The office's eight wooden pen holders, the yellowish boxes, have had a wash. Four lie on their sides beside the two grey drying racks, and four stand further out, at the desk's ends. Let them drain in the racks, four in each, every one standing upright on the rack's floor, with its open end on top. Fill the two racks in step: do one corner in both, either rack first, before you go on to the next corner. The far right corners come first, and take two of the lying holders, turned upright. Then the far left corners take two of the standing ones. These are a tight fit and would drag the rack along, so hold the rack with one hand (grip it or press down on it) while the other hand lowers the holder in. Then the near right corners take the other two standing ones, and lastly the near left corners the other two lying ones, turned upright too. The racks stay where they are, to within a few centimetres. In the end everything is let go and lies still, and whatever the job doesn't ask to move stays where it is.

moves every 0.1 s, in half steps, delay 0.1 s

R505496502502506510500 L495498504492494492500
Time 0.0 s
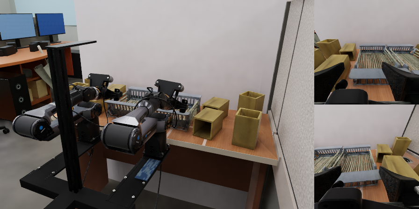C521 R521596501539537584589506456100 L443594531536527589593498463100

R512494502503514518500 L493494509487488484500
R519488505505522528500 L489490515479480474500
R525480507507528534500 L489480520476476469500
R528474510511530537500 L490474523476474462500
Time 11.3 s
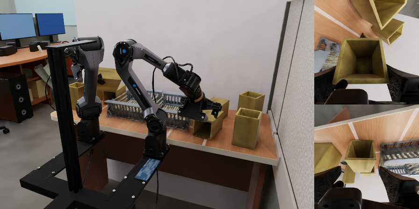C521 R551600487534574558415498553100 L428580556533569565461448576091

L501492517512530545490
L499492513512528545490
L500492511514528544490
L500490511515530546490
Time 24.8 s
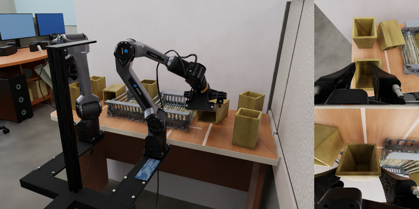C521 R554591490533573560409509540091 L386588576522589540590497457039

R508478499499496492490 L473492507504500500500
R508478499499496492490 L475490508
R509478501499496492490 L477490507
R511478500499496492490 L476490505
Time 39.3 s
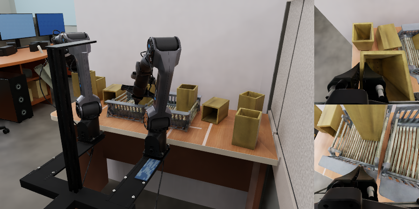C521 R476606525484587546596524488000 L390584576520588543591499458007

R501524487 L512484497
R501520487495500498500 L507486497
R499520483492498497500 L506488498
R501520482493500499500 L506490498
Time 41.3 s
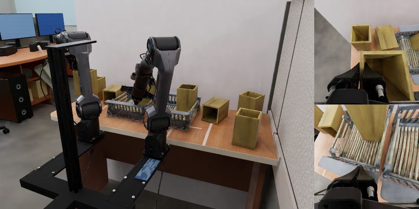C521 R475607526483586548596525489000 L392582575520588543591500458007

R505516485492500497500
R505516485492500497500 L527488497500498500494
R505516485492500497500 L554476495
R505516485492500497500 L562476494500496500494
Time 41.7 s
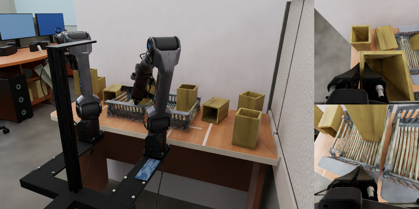C521 R475607526483586548596525489000 L394580575519588543591501458007

R505516485492500497500 L571480494
R505516487492498497500 L574486496
R505516487492498497500 L581486497497496499494
R505516485493500499500 L558492498
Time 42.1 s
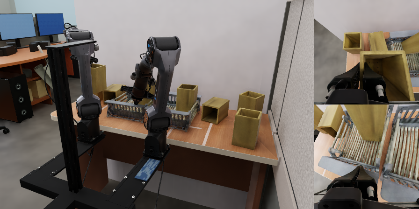C521 R475607526483586548596525489000 L406575575519588543591501459007

R505514485493500499500 L558498504
R505516485492500497500 L563502511497494499494
R505516485490500497500 L578502516
R505516487491500499500 L557502513
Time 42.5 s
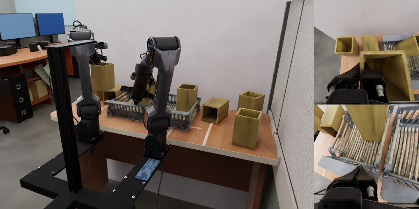C521 R475607526483586548596525490000 L418573575518589542591500460007

R505514487493502499500 L556502516501496497494
R504514488493500499500 L562504520
R505516487493502499500 L577504524504496498494
R505516487492502497500 L559504521
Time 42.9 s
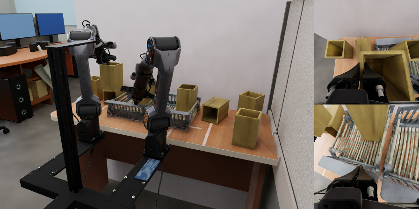C521 R475607526483586548596525490000 L429573576519589541592499460007

R505516485490502497500 L557506524504494498494
R505516485490502497500 L556506527
R505516487492500497500 L559506528
R505514487493500499500 L554506525
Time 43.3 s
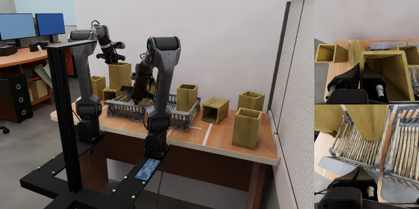C521 R475607526483586548596526489000 L441574578519589542592498462007

R504512488493500499500 L532504519
R504512488493500499500 L525504518504498498494
R504512490495500498500 L521504519
R506512489495500498500 L524504521
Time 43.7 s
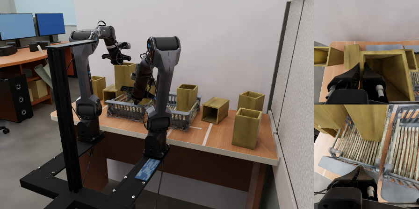C521 R475607526483586548596526489000 L446574579519589541593498462007

R504512490495500498500 L523504519
R504510490495500498500 L518502518
R504510490495500498500 L516502517
R504510490493500499500 L516502517504498500494
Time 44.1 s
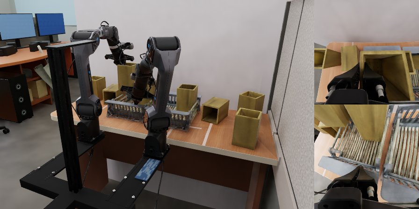C521 R475607526483586548596526489000 L450575580519589541593498462007

R504512490493500499500 L518502517
R504512488493500499500 L513502516
R504512488495500498500 L507502517
R504510488495500498500 L502502516
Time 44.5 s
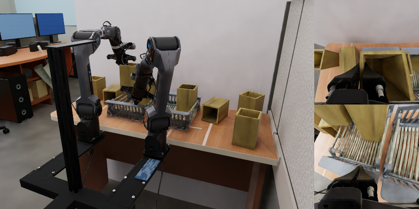C521 R475607526483586548596525489000 L453575580519589541593498463007

R504510490495500498500 L500502515
R504510490493500499500 L500500515
R504512490493500499500 L500500515
R504512488493500499500 L500500511
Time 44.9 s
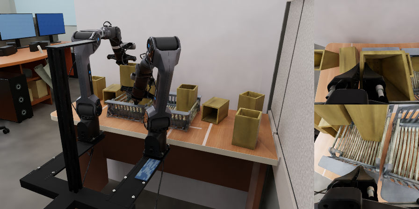C521 R475607526483586548596525489000 L453575581519589542593498463007

R504512488495500498500 L500500506
R504510488495500498500
R504512490493500499500
R504510490493500499500
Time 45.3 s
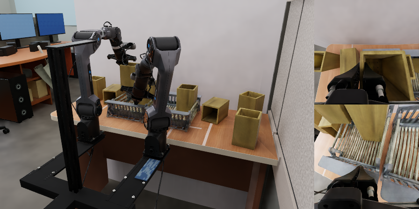C521 R475607526483586548596525490000 L453575582518588543593499463007

R504512490493500499500
R504510488495500498500
R504510488495500498500
R506512489493502499500 L506510498
R504512490493500499500 L511520495499498498494
R504512488493500499500 L512530493
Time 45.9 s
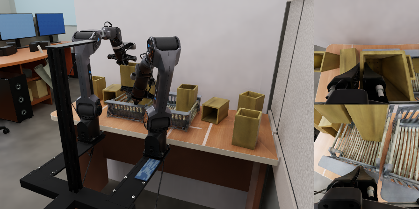C521 R475607526483586548596525490000 L453575582519588544593499463007

R504510490495500498500 L511536491
R504510490495500498500 L506538493
R506512489493502499500 L502536495
R504512488493502499500 L500538496
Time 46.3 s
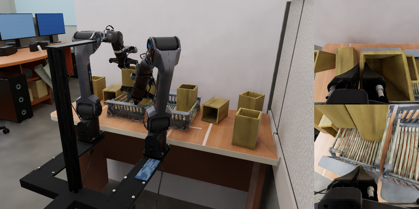C521 R475607526483586548596525490000 L455581582519588544593498464007

R504510488493502499500 L500542496
R504510488493502499500 L498550496
R504512490495500498500 L499552498
R504512490495500498500 L499542498
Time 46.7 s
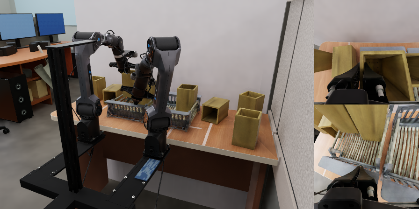C521 R475607526483586548596526489000 L455587582518588544593498464007

R504510488495498498500 L499536498
R504510490495500498500 L499532498
R504510490495500498500 L499530498
R504512490495500498500 L498530496
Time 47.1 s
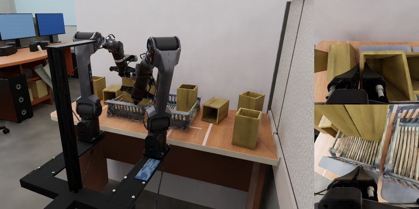C521 R475607526483586548596526489000 L455592582518588544593499464007

R504512488495500498500 L498524496
R504512490495500498500 L498522496
R504510490495500498500 L498522496
R504510490495498498500 L497524497
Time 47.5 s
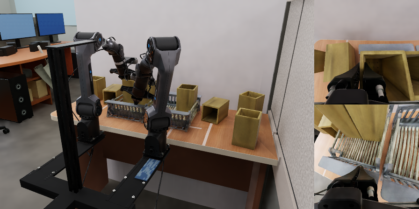C521 R475607526483586548596526489000 L455595582518588544593499464007

R504510490495500498500 L496522495
R504512490495500498500 L496516495
R504512490495500498500 L498510494
R504510490495500498500 L498508494
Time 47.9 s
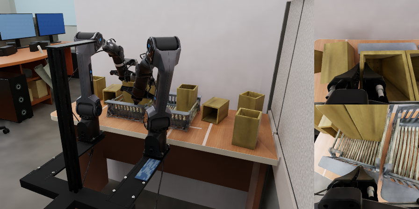C521 R475607526483586548596526489000 L455597582518588544593499464007

R504510490495500498500 L496508495
R504510490495500498500 L496506495
R504512490493500499500 L498506496
R504512490493500499500 L498504496
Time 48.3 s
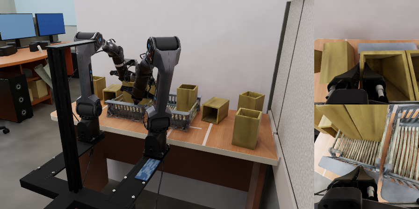C521 R475607526483586548596526489000 L455597582519588544593498464007

R504512490495500498500 L498504496
R504512488495500498500 L498504496
R506512489495500498500 L500504496
R504510490495500498500 L500504496
R504510490495500498500 L498504496
R504510490493500499500 L499504498
R504512490493500499500 L499504498
R504512490493500499500 L499504498
R504512488495500498500 L499504498
R504510488495500498500 L499504498
R506510489495500498500 L499504498
R504512490493500499500
R504512490493500499500 L499504498498500501515
R506512489495500498500 L501502497500500500515
